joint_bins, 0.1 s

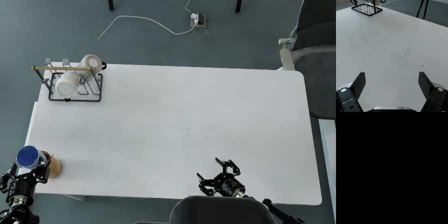R joints -2 -28 40 107 29 -11 10, 300 -79 126, 66 56 -50, 65 -76 0, 87. L joints 62 62 -98 -105 -85 -21 -8, 274 539 219, 85 24 -47, -27 96 0, 87. Camera 72 55 1209, 38 2 -93, 4 -100 0

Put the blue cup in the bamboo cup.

128 128 128 128 128 128 128 255 144 119 122 129 136 116 143 255
